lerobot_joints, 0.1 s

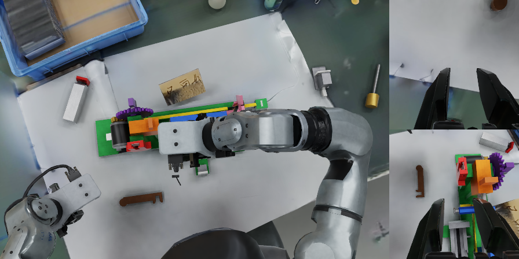R joints -86 -50 38 -24 83 74 10, 250 17 173, 17 64 -75, 97 -23 3, 31. L joints -110 103 -113 -27 -36 40 -52, 203 247 69, 3 -13 -99, -96 -28 1, 30. Camera 155 4 824, 17 -5 -98, -30 -95 0
{"right_j1.pos": -86.1, "right_j2.pos": -50.1, "right_j3.pos": 38.0, "right_j4.pos": -23.5, "right_j5.pos": 83.3, "right_j6.pos": 73.5, "right_j7.pos": 9.9, "right_grip.pos": 38, "left_j1.pos": -110.0, "left_j2.pos": 103.5, "left_j3.pos": -112.8, "left_j4.pos": -27.2, "left_j5.pos": -36.1, "left_j6.pos": 39.5, "left_j7.pos": -51.6, "left_grip.pos": 36}

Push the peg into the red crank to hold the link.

{"right_j1.pos": -84.4, "right_j2.pos": -47.6, "right_j3.pos": 38.9, "right_j4.pos": -24.9, "right_j5.pos": 86.7, "right_j6.pos": 72.3, "right_j7.pos": 3.6, "right_grip.pos": 39, "left_j1.pos": -110.1, "left_j2.pos": 103.5, "left_j3.pos": -112.7, "left_j4.pos": -26.1, "left_j5.pos": -36.5, "left_j6.pos": 41.8, "left_j7.pos": -51.2, "left_grip.pos": 37}
